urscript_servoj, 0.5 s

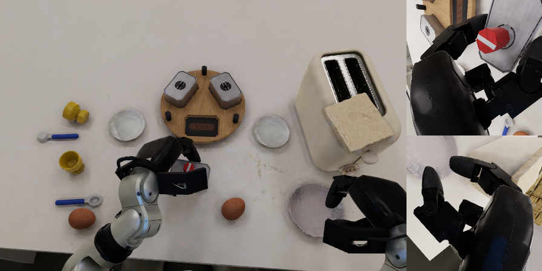R joints 27 -48 -32 -40 -22 15 53, 195 -236 113, -5 26 -97, 99 16 0, 21, tips 5 71 130, 4 100 126, -40 44 61. L joints -13 17 -36 -32 55 61 -43, 268 29 67, -11 -56 -82, -99 15 3, 53, tips -6 -54 133, -7 -116 135, -41 -42 56. Camera 50 -8 677, 45 3 -89, 6 -100 0
servoj([0.4723, -0.8376, -0.5558, -0.7007, -0.3878, 0.2560, 0.9246]) # right
rq_move(197) # right
set_thumb([0.005, 0.071, 0.130]) # right
set_index([0.004, 0.100, 0.126]) # right
set_middle([-0.040, 0.044, 0.061]) # right
servoj([-0.2273, 0.2999, -0.6238, -0.5672, 0.9532, 1.0707, -0.7448]) # left
rq_move(111) # left
set_thumb([-0.006, -0.054, 0.133]) # left
set_index([-0.007, -0.116, 0.135]) # left
set_middle([-0.041, -0.042, 0.056]) # left

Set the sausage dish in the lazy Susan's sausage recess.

rq_move(182) # right
set_index([0.004, 0.099, 0.126]) # right
servoj([-0.4372, 0.1826, -0.4995, -0.1748, 0.8292, 0.9650, -0.6349]) # left
rq_move(236) # left
